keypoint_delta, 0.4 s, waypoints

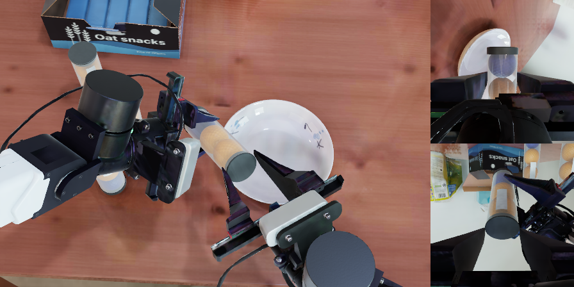R 39 560 245, -50 12 86, -87 1 -50, 44. L -6 609 319, 72 55 42, 23 -76 61, 41. Camera 741, 1 90 44, 100 -1 0

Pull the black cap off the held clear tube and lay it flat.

R509490485462501478538501522 L501500499494531471513467521
